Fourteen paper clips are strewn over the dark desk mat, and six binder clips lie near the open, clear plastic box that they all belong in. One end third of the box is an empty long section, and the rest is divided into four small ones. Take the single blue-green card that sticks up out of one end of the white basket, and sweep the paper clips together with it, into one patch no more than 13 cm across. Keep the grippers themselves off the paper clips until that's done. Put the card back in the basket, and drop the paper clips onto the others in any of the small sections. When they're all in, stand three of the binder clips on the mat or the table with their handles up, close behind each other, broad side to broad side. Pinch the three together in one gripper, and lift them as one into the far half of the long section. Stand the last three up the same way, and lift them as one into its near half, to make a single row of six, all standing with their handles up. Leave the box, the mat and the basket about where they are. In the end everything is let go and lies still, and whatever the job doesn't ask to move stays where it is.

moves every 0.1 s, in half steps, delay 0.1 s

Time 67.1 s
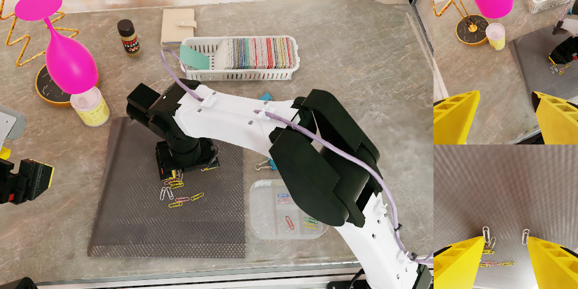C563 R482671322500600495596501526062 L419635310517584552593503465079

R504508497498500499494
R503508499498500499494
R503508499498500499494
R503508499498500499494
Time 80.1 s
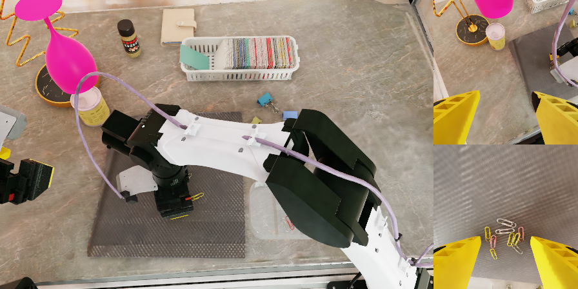C563 R476669308502600502474498596074 L419635310517584552593503465080

R512526499496500494500
R509520500
R508512502
R506508501
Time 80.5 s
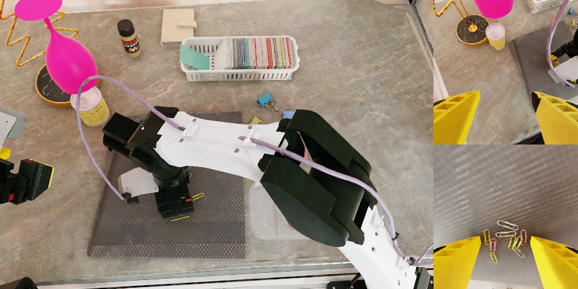C563 R477671308504600501474500596075 L419635310517584552593503465080

R506508501
R506508501
R506508501
R507508499
R507508499
R505508498499500497495
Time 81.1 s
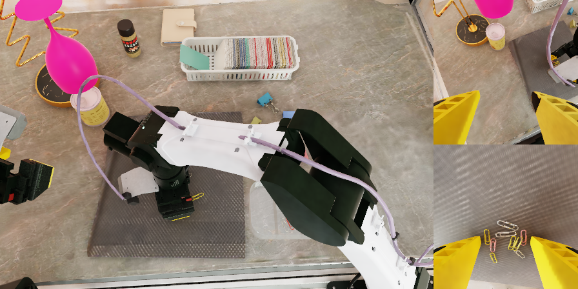C563 R477671308503600501473500596075 L419635310517584552593503465080

R507506499499500497495
R506506501502500496494
R506506501502500496494
R506506501502502496494
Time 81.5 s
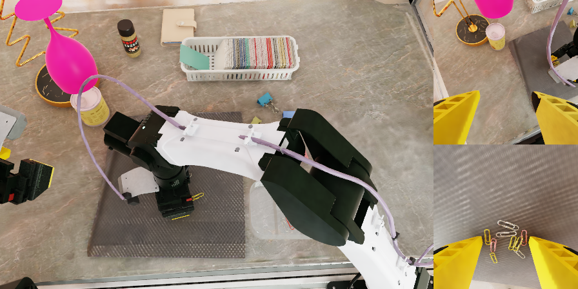C563 R477671308503600500473501596069 L419635310517584552593503465080

R506506501502502496494
R504506500502502496494
R504506500502502496494
R504506500502502496494
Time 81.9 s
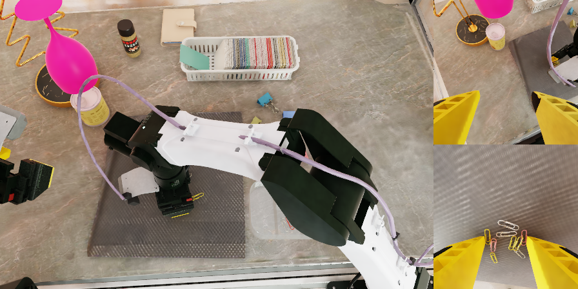C563 R477671308503600500473501596061 L419635310517584552593503465080

R504506500502502496494
R504506500502502496494
R504506500502502496494
R504506500502502496494
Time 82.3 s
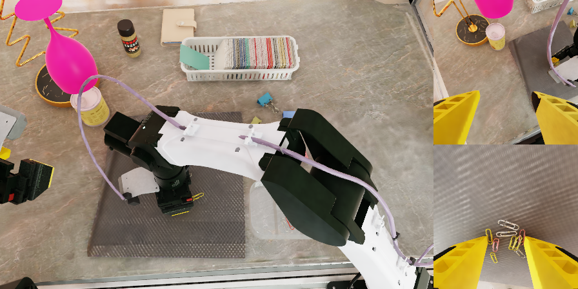C563 R477671308503600500473501596053 L419635310517584552593503465080

R504506500501502498494
R504506500501502498494
R504506500501502498494
R504506500501502498494
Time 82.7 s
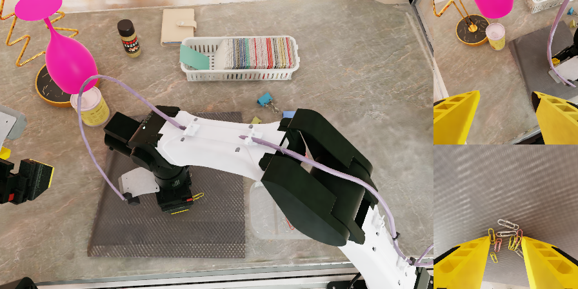C563 R477671308503600500473501596045 L419635310517584552593503465080

R504506500502502496494
R504506500502502496494
R504506500502502496494
R504506502501502498495
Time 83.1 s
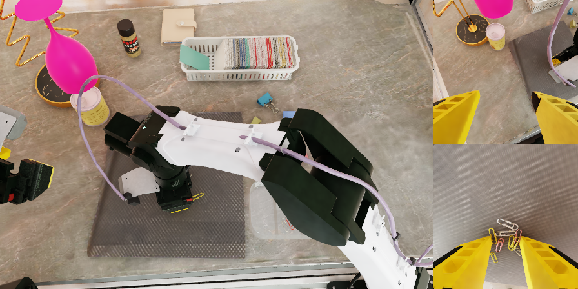C563 R477671308503600500473501596042 L419635310517584552593503465080

R504506502501502498495
R504506500502502496507
R504506500
R504506500
R504506500
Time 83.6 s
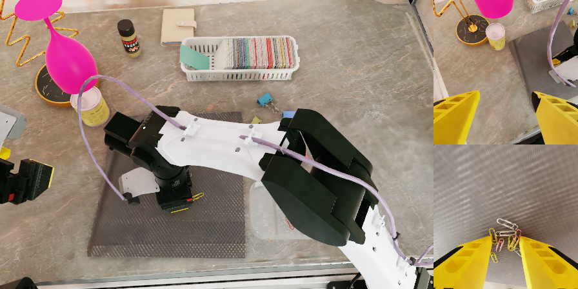C563 R477671308503600500473501596041 L419635310517584552593503465080

R504506500
R504506500
R504506500
R504506500
R503502499
R502496496
R501492498501500498514
R499488497501500498509
R508488497
R520488496
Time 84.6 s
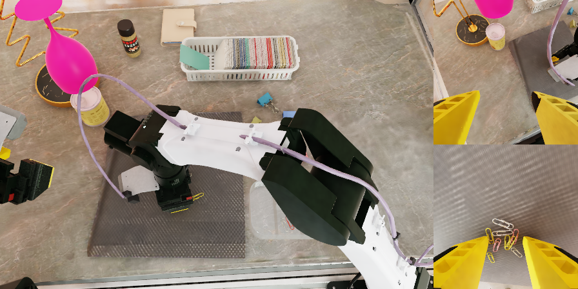C563 R477671309503600502473499596051 L419635310517584552593503465080

R524492496
R528494498
R528502498
R528510498497500492500
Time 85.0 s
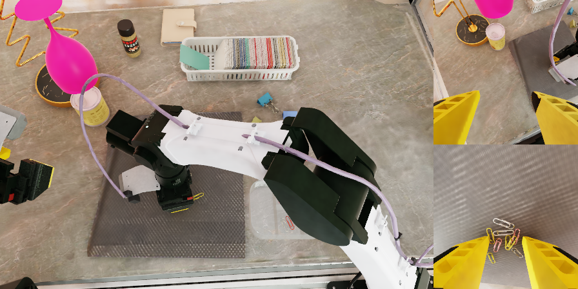C563 R477671309501600502474499596050 L419635310517584552593503465080

R528508498498500490500
R528508498498500490500
R529508496498500490500
R528508498498500490500
R528508498498500490500
R528508498499500488500
R528508498499500488500
R528508498499500488500
R529508496499500488495
R528508498499500488495
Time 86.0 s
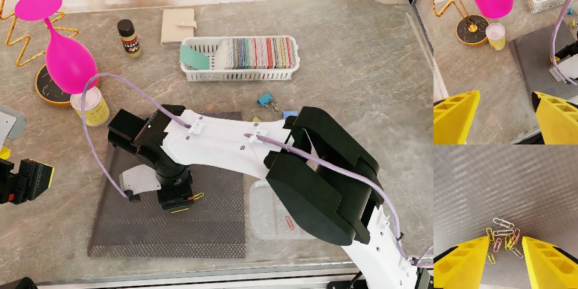C563 R477671309500600501474499597048 L419635310517584552593503465080

R528508498501500489494
R528508502501500489494
R528508502501500489494
R527508504502500490494
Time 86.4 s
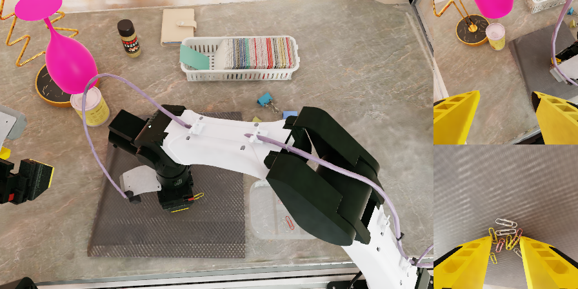C563 R477671308500600500474500596040 L419635310517584552593503465080

R527508504502500490494
R525508503502500490494
R524508505502500490494
R524508505502500490494
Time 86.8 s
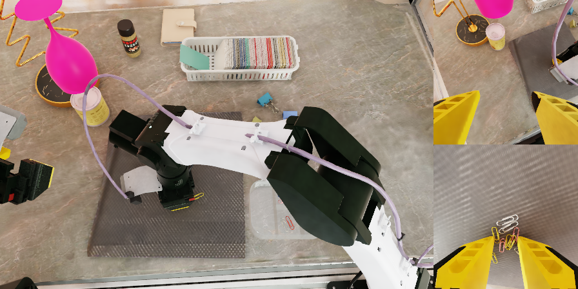C563 R477671308500600500473500596034 L419635310517584552593503465080

R522508504502500490494
R522508504502500490494
R522508506502502490494
R522508506502502490494
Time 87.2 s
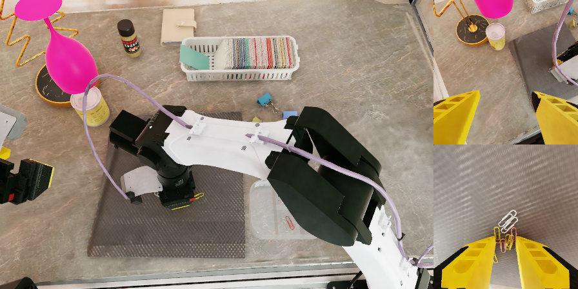C563 R478671308500600500473500596029 L419635310517584552593503465080

R522508506502502490495
R522508506502502490494
R520508505502502490495
R520508505502500490495
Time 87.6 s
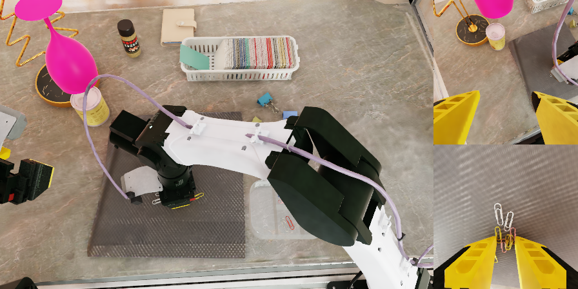C563 R478671308500600500473500596027 L419635310517584552593503465080

R520508505502502490507
R520508505502502490500
R520508505502502490500
R520508505502502490500
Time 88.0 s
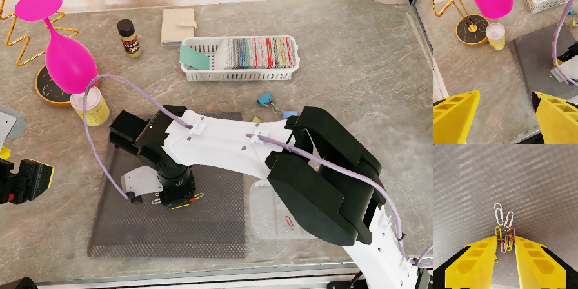C563 R478671308500600500473500596026 L419635310517584552593503465080

R520508505502502490500
R520508505502502490507
R520508505502502490500
R520508505502502490500
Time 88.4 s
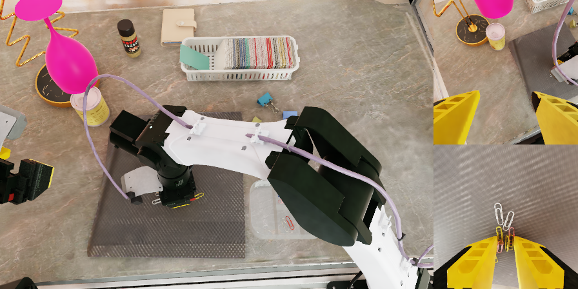C563 R478671308501600500473500596024 L419635310517584552593503465080

R520508505502502492507
R520508505502502492500
R520508505502502492500
R520508505502502492507
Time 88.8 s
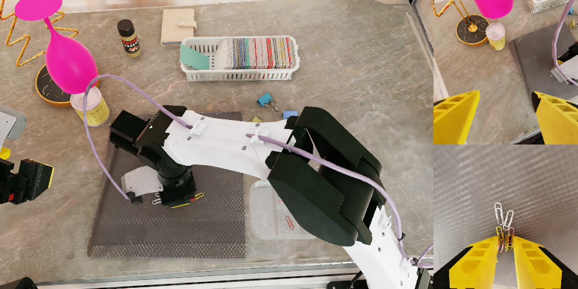C563 R478671308501600500473500596021 L419635310517584552593503465080

R520508505502502492500
R520508505502502492500
R520508505502502492507
R520508505502502492500
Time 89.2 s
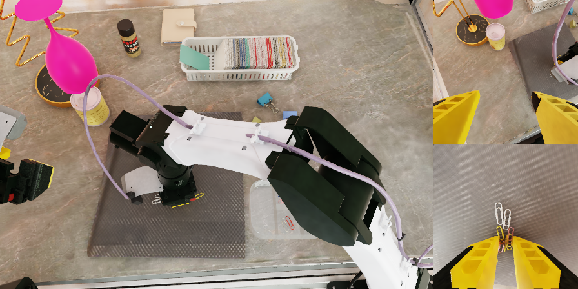C563 R478671308501600500473500596020 L419635310517584552593503465080

R520508505502502492500
R520508505502502492500
R518508504502502492500
R514506502502500492505
R509504500502500492500
R507504499502500492500
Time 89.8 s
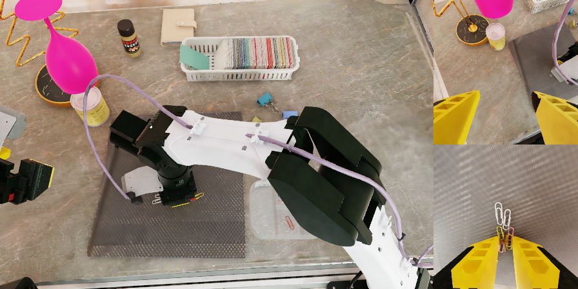C563 R478671308501600500473500596019 L419635310517584552593503465080

R503502499502500492500
R503502499502500492500
R503502499502500492500
R503502499502500492500
R503502499502500492500
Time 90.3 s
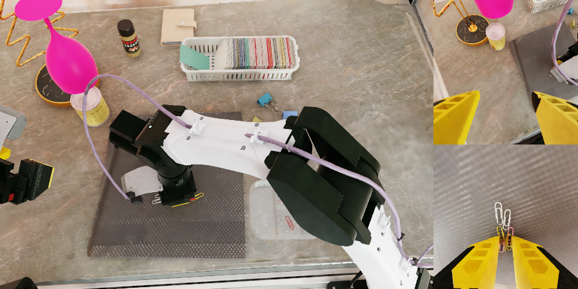C563 R478671308501600500473501596018 L419635310517584552593503465080

R503502499503500493500
R503502499503500493500
R503502499503500495500
R503502499503500495500
R506486501501502494500
R510470502502502492500
R510456502501502494500
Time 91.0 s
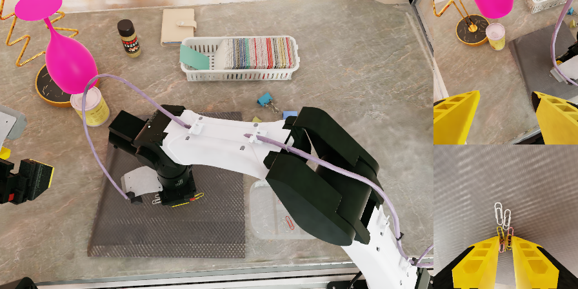C563 R478671308502600500473501596018 L419635310517584552593503465080

R512440503503502495500
R505442503
R492446503
R484448501503500508500
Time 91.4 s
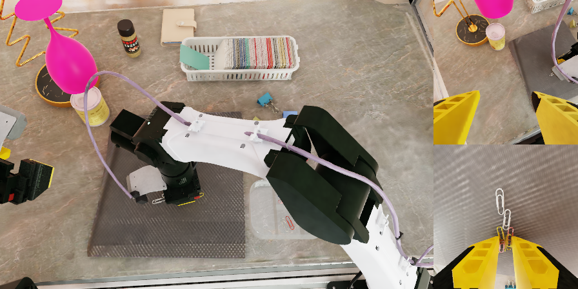C563 R482670309509600500474503596018 L419635310517584552593503465080

R481450502502500510500
R479452501502500510500
R479452501502500510500
R480458500502500510500
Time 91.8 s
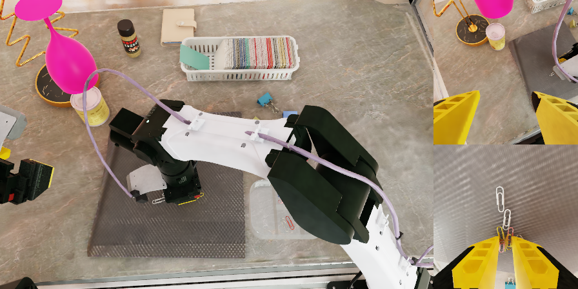C563 R481668309509600500474502596018 L419635310517584552593503465080

R488468497501500507500
R494474495501500507500
R495478497501500507500
R492480498501500507500
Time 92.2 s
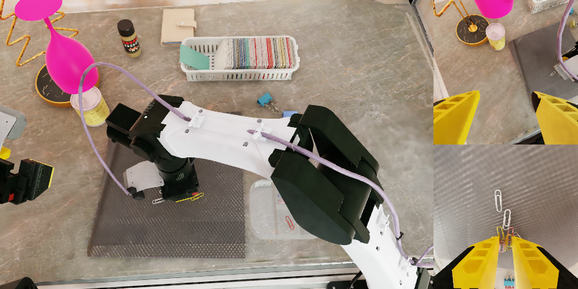C563 R480665309507600501474501596018 L419635310517584552593503465080

R494490499
R497500496
R498504499
R499504497
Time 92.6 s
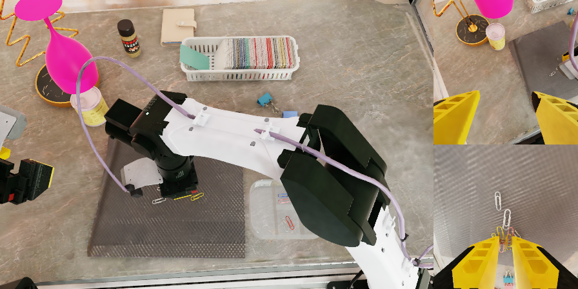C563 R480663310505600502474500596018 L419635310517584552593503465080

R498504499
R498504499
R498504499
R500504500
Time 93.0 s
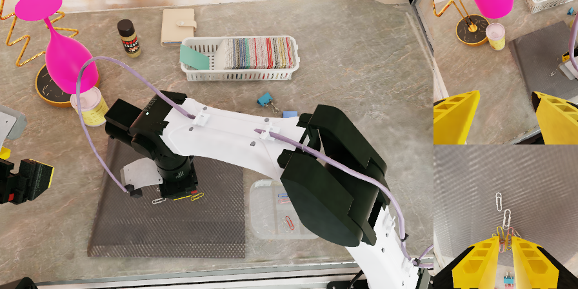C563 R480663309505600501474500596018 L419635310517584552593503465080

R500504500
R500504500
hold
R500504500
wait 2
R529492514
R561480526
R585466536
R593450546504496502500
R592450543503496504500
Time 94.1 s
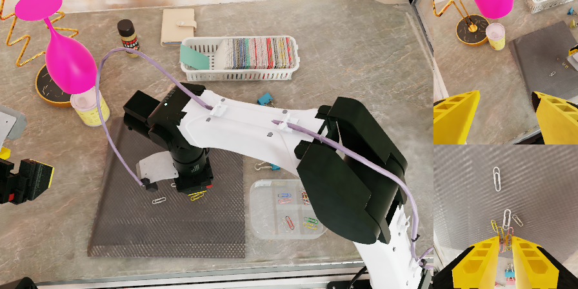C563 R489662313506600500476502597018 L419635310517584552593503465080

R595460534
R606476519499500497500
R615486510499504497500
R620490503499508497500
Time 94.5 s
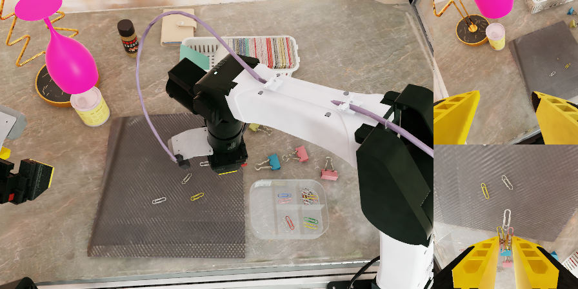C563 R507655319505600500480501598018 L419635310517584552593503465080

R616488506503510499500
R612490511504512502500
R612492511504512502500
R604494500502512501500
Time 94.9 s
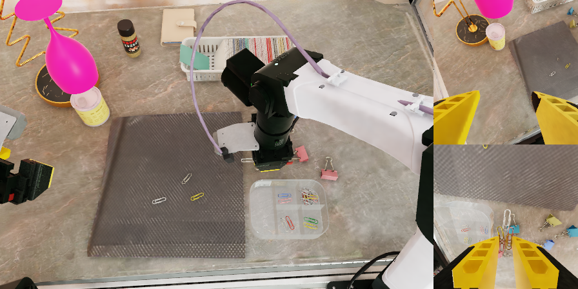C563 R524654319506600499489502599018 L419635310517584552593503465080

R594496489503510499500
R566500463
R546502444
R534504432
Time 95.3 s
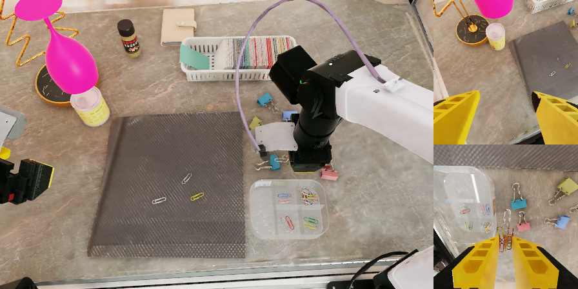C563 R539653316505600499497501600018 L419635310517584552593503465080

R529504430
R518516447
R510526465
R505540485
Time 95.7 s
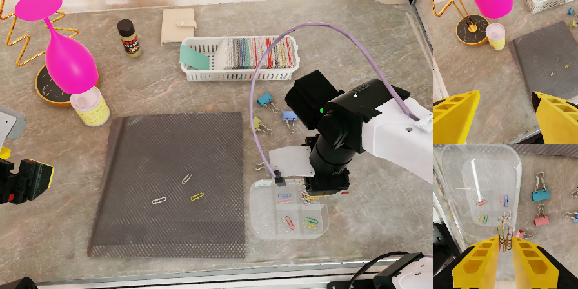C563 R544654305505600499495501600018 L419635310517584552593503465080

R503546495
R499534502
R498520504
R497512505
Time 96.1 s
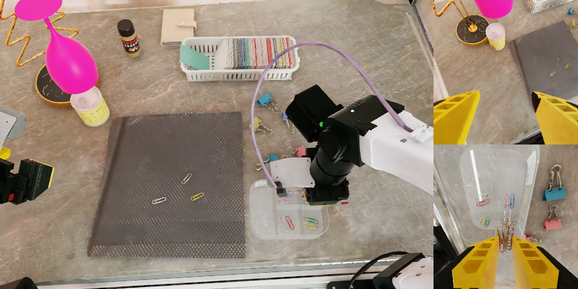C563 R544658304505600499495501600018 L419635310517584552593503465080

R499510502
R501510498
R502510496
R504510497
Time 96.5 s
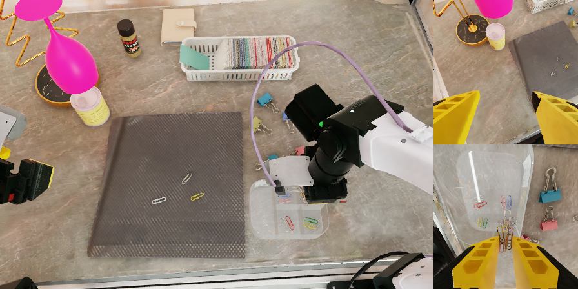C563 R544658305504600501495499600018 L419635310517584552593503465080

R504508497
R503506499
R503504499
hold
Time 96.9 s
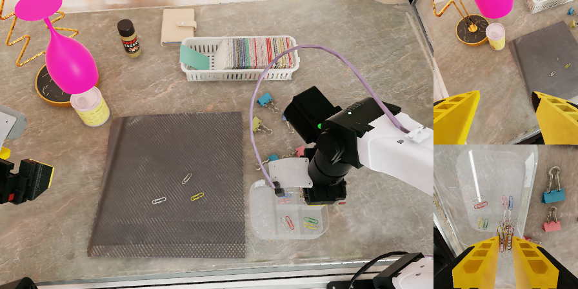C563 R544659304505600500495500600018 L419635310517584552593503465080

hold
hold
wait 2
R502500501498500499514
R502498501498500499509
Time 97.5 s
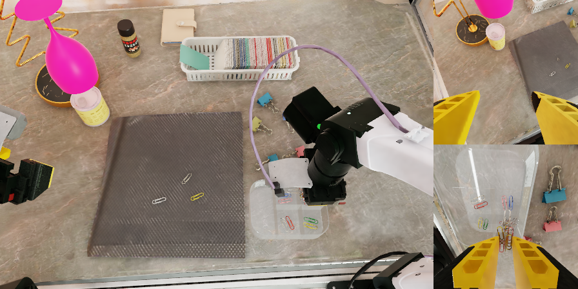C563 R544660304505600500495500600020 L419635310517584552593503465080

R502498501500500500508
R502496501
R503494499498500499506
R504494495498500499505
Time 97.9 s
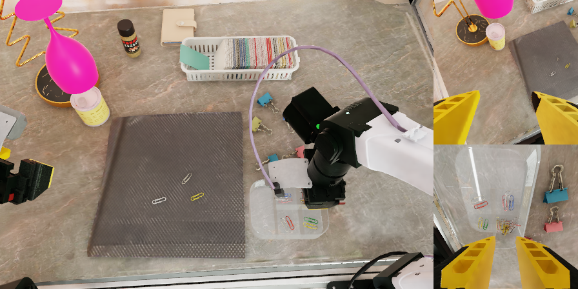C563 R544660304506600499495501600031 L419635310517584552593503465080

R498466499
R493436506500500500500
R456432508502498501500
R424442506501494503500
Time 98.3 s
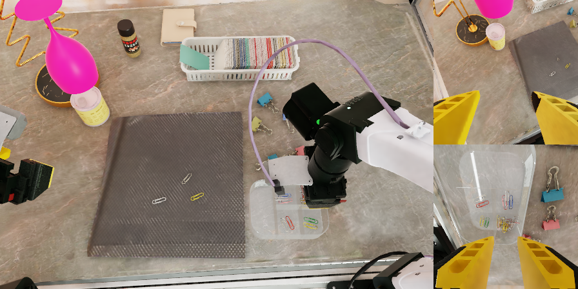C563 R542654306505600501495499600035 L419635310517584552593503465080

R392472491497492501496
R375496488495496497500
R362504488495498497495
R357504494498498499500
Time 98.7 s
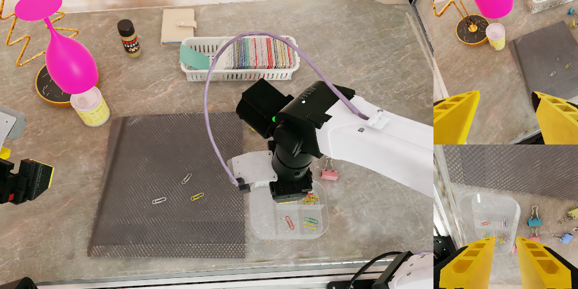C563 R525653305506600501486500599031 L419635310517584552593503465080

R355502498499498502500
R358502497499498502500
R359502495498496499495
R362504492496494498495
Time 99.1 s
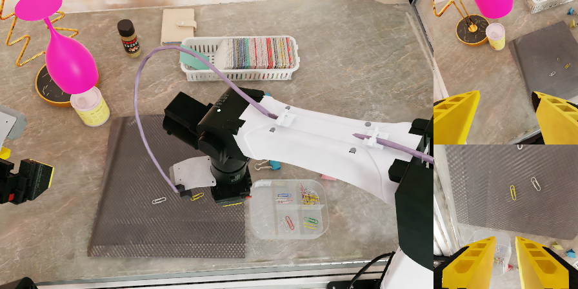C563 R500655305505600501480500598028 L419635310517584552593503465080

R362504492498494499494
R362506492498492499500
R393524492496494498500
R427544490495496496500
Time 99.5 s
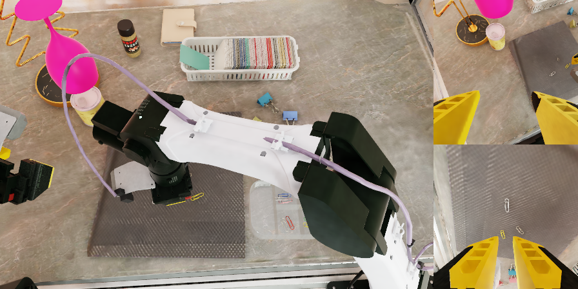C563 R475657305502600503474498597021 L419635310517584552593503465080

R478538490495500491500
R496520494494502493500
R500500496
R497492496
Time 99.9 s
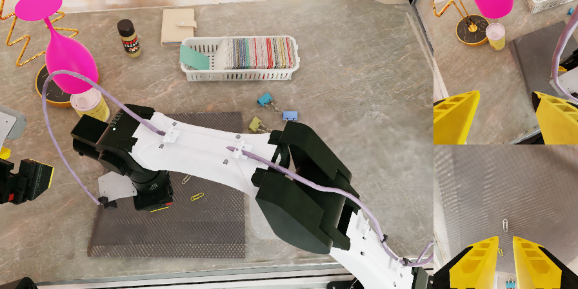C563 R469663304505600502473500596021 L419635310517584552593503465080

R496492498
R497494496
R497496496
R500504496
